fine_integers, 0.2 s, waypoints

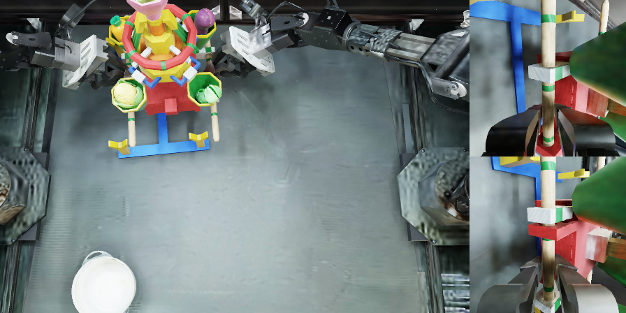R 239 27 109, -10 81 -57, -4 57 82, 11. L 224 190 113, 9 -76 -64, 7 -64 76, 10. Camera -151 -21 908, 26 0 -97, 0 -100 0
23851,2680,10852,1317,-27200,-14176,1089,22366,19021,11276,22683,1247,617,967

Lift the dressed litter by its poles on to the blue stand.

23731,4208,11092,1045,-27406,-14256,0,21997,20954,10190,22692,996,343,0
